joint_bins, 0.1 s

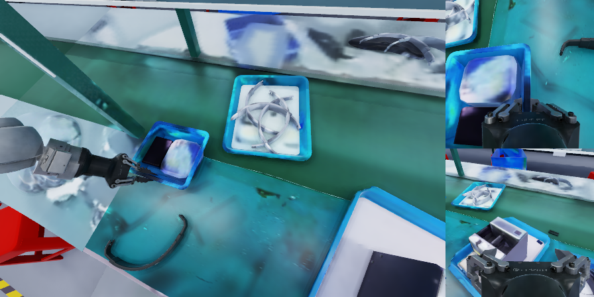R joints -144 48 111 121 55 -31 -48, 295 -471 273, 75 29 -59, 35 -94 -1, 102. L joints 130 28 -50 -92 -47 -9 33, 458 296 47, 19 -49 -85, -98 -7 -18, 14. Camera 434 -7 504, 35 26 -90, 34 -93 -14

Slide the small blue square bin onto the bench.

128 128 128 128 128 128 128 255 120 119 135 123 137 126 132 0
